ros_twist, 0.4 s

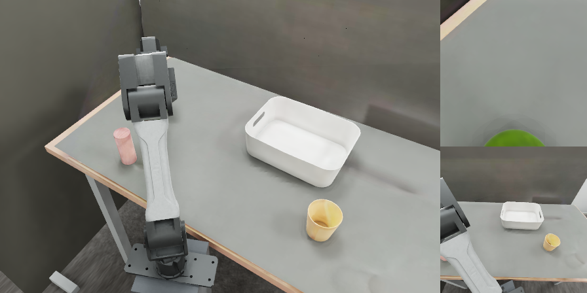R 516 183 31, 59 21 -78, 33 -94 0, 63. Camera -315 -168 721, 69 13 -71, 18 -98 0

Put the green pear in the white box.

twist: {linear: {x: 0.020, y: -0.016, z: 0.126}, angular: {x: 0.04, y: -0.09, z: -0.02}}
gripper: {position: 0.022}
